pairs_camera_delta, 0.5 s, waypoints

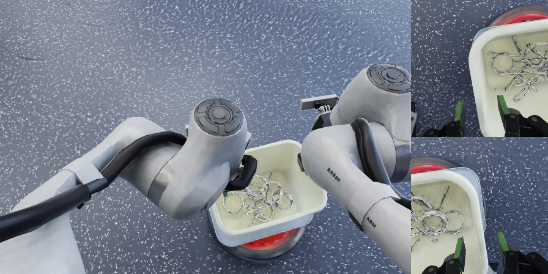R 274 75 749, 0 48 88, 97 -22 12, 48. L 19 134 715, 0 48 88, 97 -22 12, 49. Camera 957, 0 -48 -88

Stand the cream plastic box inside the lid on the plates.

R: position x=+0 y=-24 z=-46 rotation rx=-0.5 ry=-0.1 rz=-0.3 grip=+1 | L: position x=-1 y=-24 z=-46 rotation rx=-0.6 ry=-0.3 rz=+0.0 grip=-1
